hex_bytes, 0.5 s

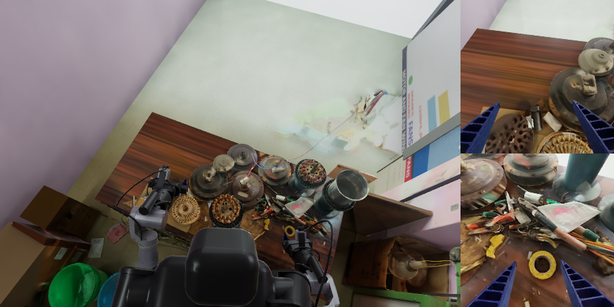R 311 1190 168, -8 63 77, 99 0 10, 63. L -240 1057 389, 14 59 80, 98 1 -18, 103. Camera 1267, 2 90 44, 100 -2 0

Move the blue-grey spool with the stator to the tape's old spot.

92270193D8849A97BC614800800800800800800000
